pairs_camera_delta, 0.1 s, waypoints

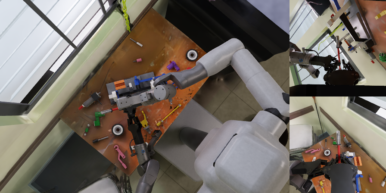R -108 50 1112, -74 27 62, -29 -95 6, 9. L -62 85 1139, -29 -96 7, -56 23 79, 20. Camera 1330, 1 -7 -100

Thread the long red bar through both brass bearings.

R: position x=+0 y=+1 z=+1 rotation rx=+0.3 ry=+0.4 rz=-0.3 grip=-9 | L: position x=-1 y=-3 z=+0 rotation rx=-0.2 ry=+0.1 rz=-0.1 grip=-1
